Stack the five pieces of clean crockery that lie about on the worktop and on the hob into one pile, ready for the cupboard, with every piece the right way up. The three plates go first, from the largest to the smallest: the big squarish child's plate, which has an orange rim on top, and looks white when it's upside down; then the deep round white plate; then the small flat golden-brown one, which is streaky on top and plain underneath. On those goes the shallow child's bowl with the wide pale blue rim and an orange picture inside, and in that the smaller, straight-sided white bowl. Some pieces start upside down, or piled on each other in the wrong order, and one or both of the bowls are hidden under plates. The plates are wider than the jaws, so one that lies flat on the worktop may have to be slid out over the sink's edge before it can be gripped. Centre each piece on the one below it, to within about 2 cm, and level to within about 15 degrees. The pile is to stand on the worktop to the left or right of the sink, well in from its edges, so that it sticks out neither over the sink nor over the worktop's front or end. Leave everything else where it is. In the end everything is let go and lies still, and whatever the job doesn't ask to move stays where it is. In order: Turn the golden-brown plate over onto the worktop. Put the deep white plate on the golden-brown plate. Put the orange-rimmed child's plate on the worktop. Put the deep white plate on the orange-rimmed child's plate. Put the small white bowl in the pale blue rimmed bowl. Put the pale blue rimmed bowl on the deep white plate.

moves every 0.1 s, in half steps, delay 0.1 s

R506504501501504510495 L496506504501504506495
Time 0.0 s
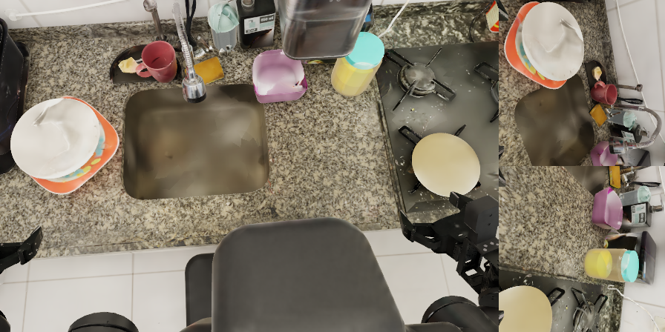C572 R589703299472556578594501533108e588673173 L400675286525559576595498470108e421688192

R512506499500508518500 L493512509505510514495
R532514499503516538484e486506501 L484530519507520529483
R544518498505524555487e484510505 L478542526510528541486
R563528496502530564476 L473552530512534549475e517488465
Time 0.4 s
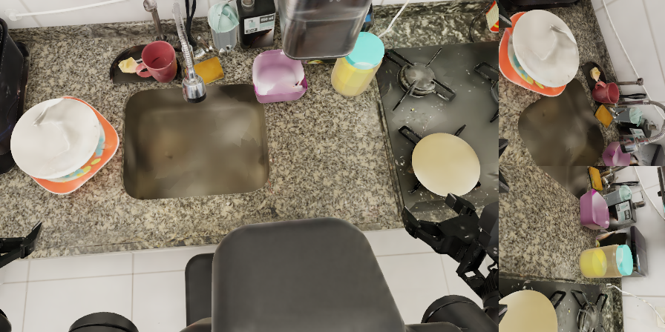C572 R592705299466548581594521527097e585675174 L397678289523560577590517460096e424688190

R560526497504530571483 L469558533513536553482e501482468
R564526500506532573474e494520518 L469562531513538555473
R564528498506532573482e505514514 L469562533513538555482
R565532494504532573474 L469560535513538555473
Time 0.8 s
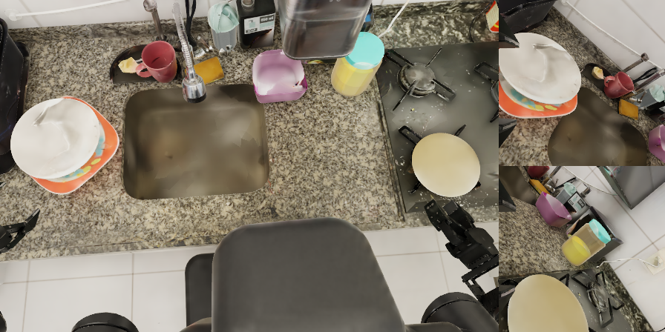C572 R603709299465527590575566510068e582680177 L391688296519559578561555443065e424686186

R563530496504530573482 L469558535513540555481
R560528497504530573474e508516519 L467558535513540555472
R560528497504532573482e515508513 L467556535513538555481
R550542500502526564478 L475562536512530545480
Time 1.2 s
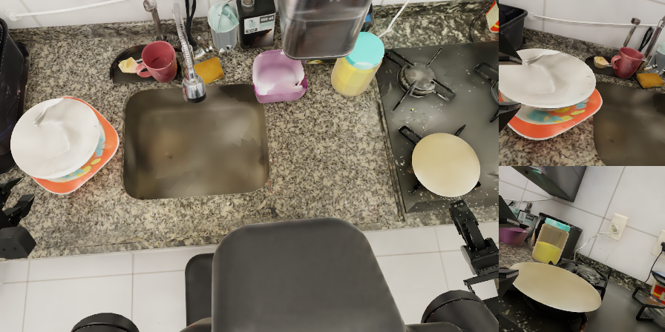C572 R615714298477507597531595501038e582684182 L385699304516558580514578440034e415682189

R542550506503522556486 L481568534509524535489
R521544516503512532492 L492558523505514516493
R504540518501504510500e534496507 L501542516
R499520514e535486495 L501522508
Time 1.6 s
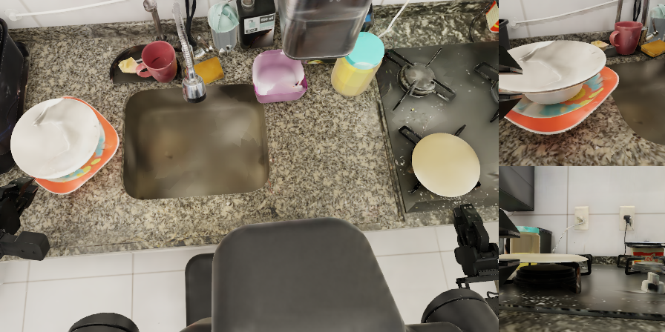C572 R623723300489499599500600501021e584687186 L381711310516557581489582444018e410681195

R492514501 L502506504
R498504498
hold
hold
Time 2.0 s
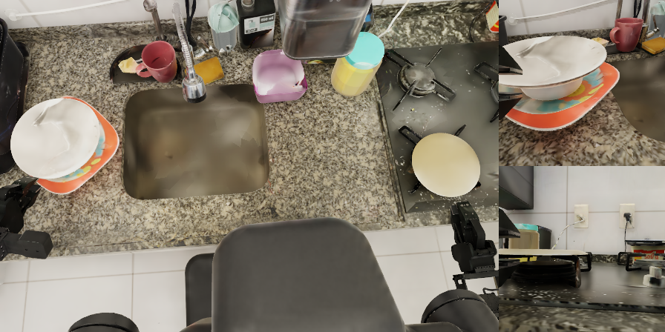C572 R622725301488500599500600500021e588686186 L381713310516557580489582444018e410682197

R499502512 L503508508
R498504526 L505518516
R494502540e529498513 L506524527498500502500
R494502546e537496511 L505524533
R489504537 L507518531
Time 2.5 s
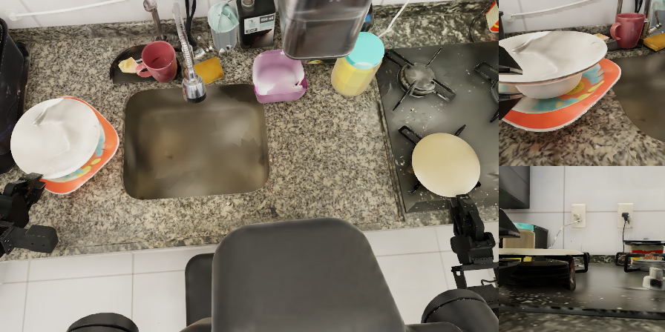C572 R622725306489499599500600501021e590686188 L382716314516558580488582443018e409683199

R491502531 L506518525
R496500520500500500479 L503510514500500500482
R497498508500500500479e516494499 L502502504500500498482
R500500502500500500489e516490495 L498500500500498500491
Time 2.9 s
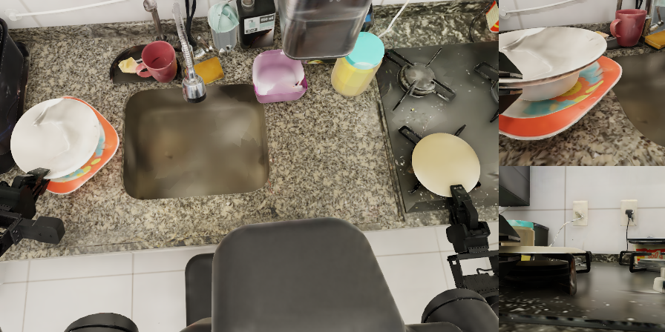C572 R621725311489499599500600501009e593687190 L383719318516558580488582443007e409684202

R496504498498498500495
R496506498498498500495
R498506498498498500495
R498496500502500500495 L500482500
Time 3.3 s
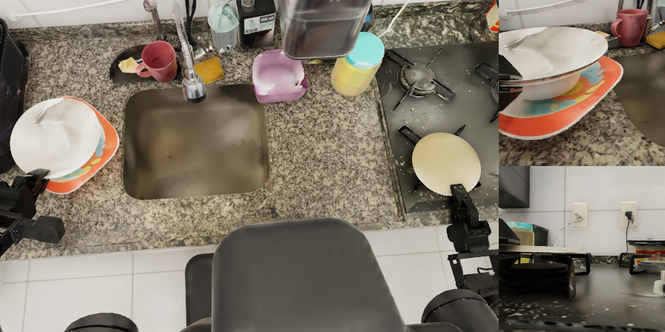C572 R621724311488499599500600501006e595686189 L383719318515558580489581443005e409684202

R498486500504500500495 L500464500
R500466500510500501495 L500450502
R502450500514500501496e523480488 L498448504
R502458500512500501500e527476486 L498466504
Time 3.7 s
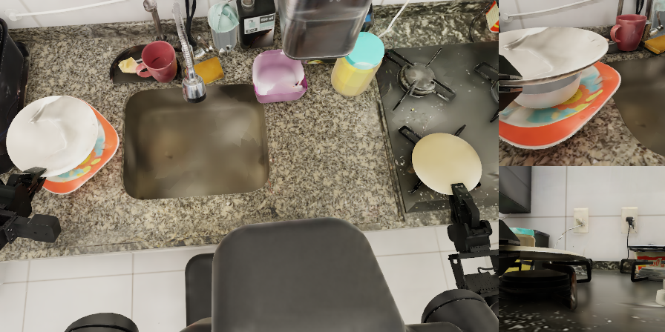C572 R621721311488495599499600505003e595685189 L383713318515559579489581442005e409683201

R496466500510498501500 L498484502
R498478502508500501500 L500494502
R502484502 L500492502
R502488502e508494499 L500492502
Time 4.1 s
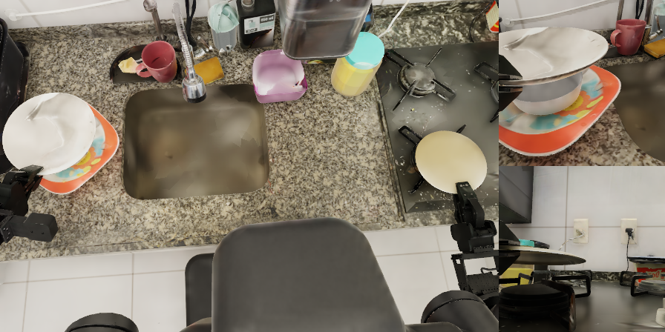C572 R621717311488491599499600509003e597683187 L383711318515559580489581442005e408683201

R500488504 L500494502
R498488504 L498496502
R500488504 L500496502
R502492502
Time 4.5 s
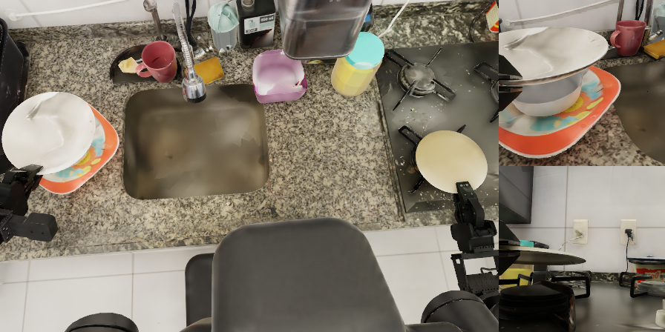C572 R621716311488490599499600510003e598682187 L383711318515558580489581443005e408683201

R502494502
hold
hold
hold
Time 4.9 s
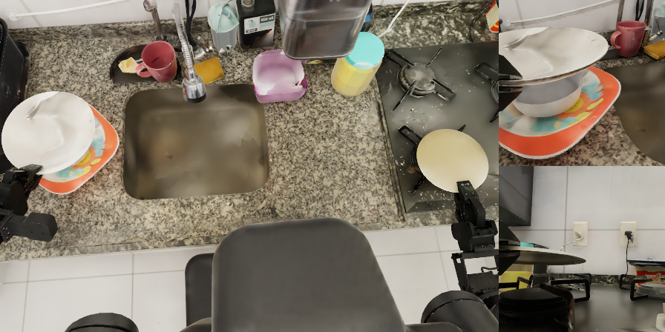C572 R621716311488489599499599510003e598682187 L383710318515558580489581443005e408683201

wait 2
R498494500499498492498 L514500499500504500496
R498488502497496484498 L528500499500508500496
R498478504495494465498 L569502494500516500496
R497468506494494451498 L599506489500522498496
R495456508495492439498e534458479 L632508486498528498496
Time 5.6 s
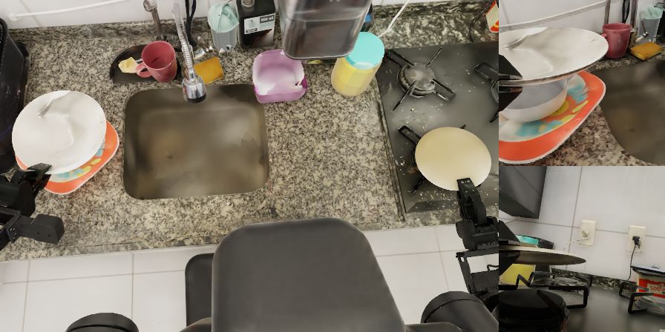C572 R620712312483496598521597508003e601678185 L395709317523557579483582446005e410684200

R495452508496490431498e538452479 L644508485498530500496
R489456507497486423498 L652508485500532498496
R493458507501486420498 L650510487498532498496
R493464509507486418498 L647514491498530500496
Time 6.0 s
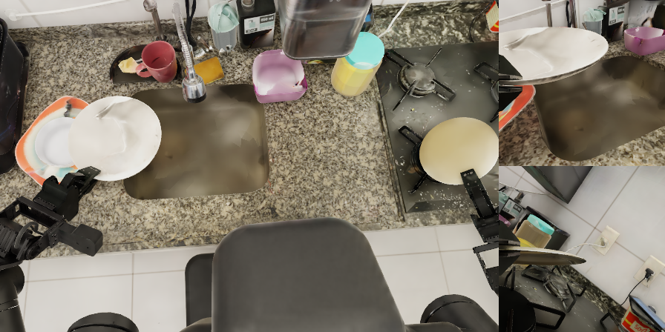C572 R618703314475508597568573511003e607672182 L423710315539557572472582450005e414686198

R493470509513484419498 L645512495498528500496
R493482509519480419498 L643514499498526500496
R495488512523480420498 L640514504500524500496
R495502512525480422498 L636516506498522498496
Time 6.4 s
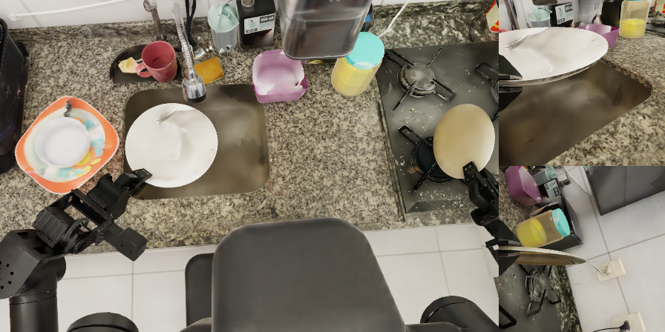C572 R617698316469512594593527527003e610670183 L447713315549558564464581454005e417689200

R493506513527478422498 L634516508498520498496e519524538
R495512514529478424498e501534536 L631516512500520498496e522524542
R495514514531478424498e498538542 L634516510500520498496
R499518514531478426498 L631518512498520500496
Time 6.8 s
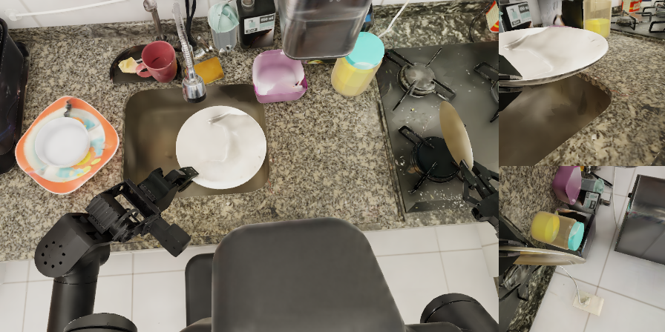C572 R614700318461513591584466542003e612674189 L473716317558559557458581459005e422694207

R499518514528478428498 L629520512498520500496
R499516516526476430498 L629518514498518498496
R501512516524476432498 L629518512498518498496
R505510514522476434498 L629518512498520500496e538514566
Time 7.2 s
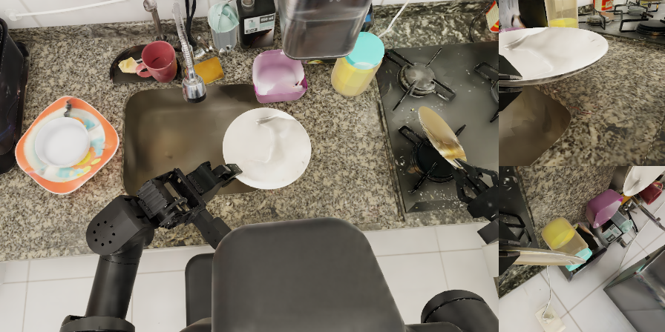C572 R612704320452519586545422543003e615678198 L497720320564559549453580464005e431700218

R503508514520476436498 L629518512498520500496e534508571
R503506514517478441498 L624522511498518500496
R503504512517480447498 L622526509498518500496
R503500508511486463498 L578540505500512500496
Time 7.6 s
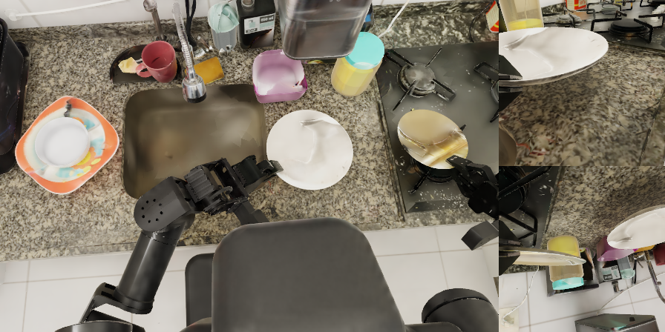C572 R612708322449534579493407535003e619678206 L524726323570560539448580469005e438702231

R501496508508492477498 L538552499500506500496e488494527
R502496504505496488498 L508548497e470492517
R502494502 L505530494
R502496502 L507510495
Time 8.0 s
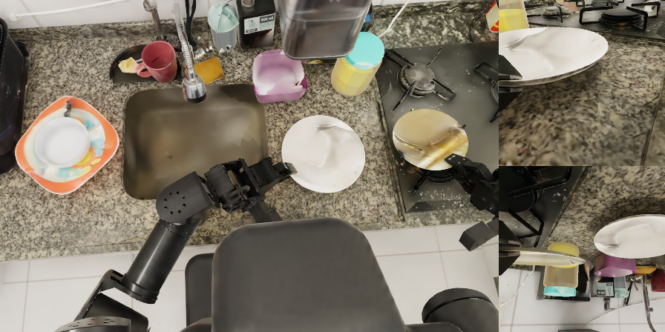C572 R612708323449537578481407532003e620678208 L528733323571560538448580471005e439701236

R502496502 L504506496
R502496502 L504502496
R502498502 L504502496
L504502496
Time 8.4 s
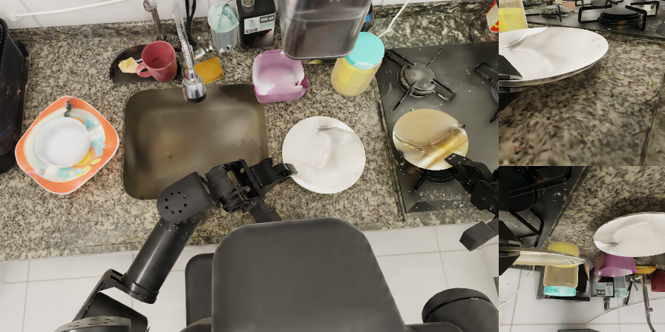C572 R611708323449537578481407531003e620678208 L528733323571560537448580471005e439701236

L504502496
L504502498
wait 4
L500500500500500500514
L502498500500500500510
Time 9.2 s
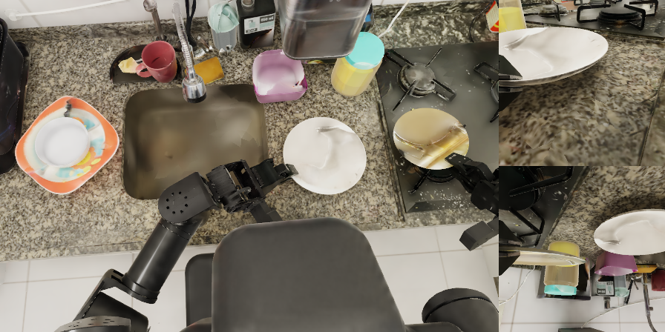C572 R612708323449536578481407531003e620678208 L529734323571560537447580471005e439701237

L500498500500500500507
Le492498503
L489492493
L477482488
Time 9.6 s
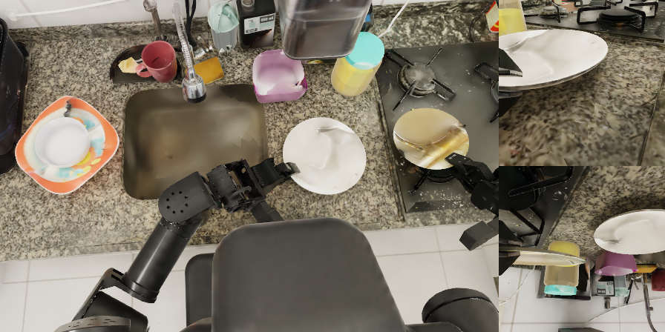C572 R612708323449536578481407531003e620678208 L529733323571560537448580471014e438701236

L444464475500496498500
L419454465502492498500
L381464457509480495500
L358474451511468489500e404454365
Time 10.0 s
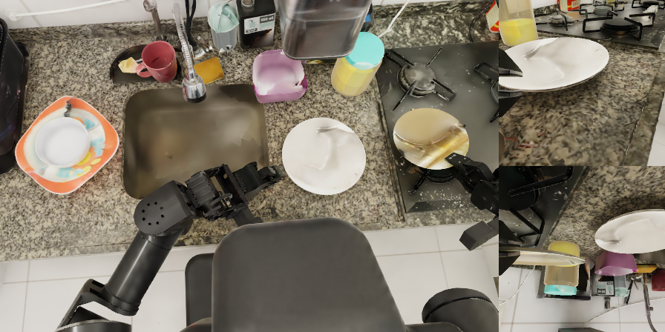C572 R612708323449536578481407531003e620678208 L517724318571557542451582471014e429698227

R484502501500498500498 L340486444511464489500e405432349
R470506501500496500498 L343484440511466489500
R434512500500488498498 L342488444509464491500
R412516500498484498498 L342490446509464491500
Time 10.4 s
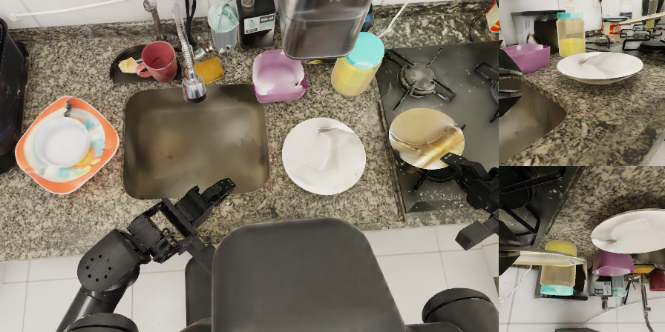C572 R606709324448537577480407531003e619680208 L483718308561543566470590470014e413684197

R400516501498482498498 L344496452511464491500
R399518503498482498498 L345502460509462493500
R398518501498482500498 L348508468509460495500
R398520501498484500498 L349510477510460497500
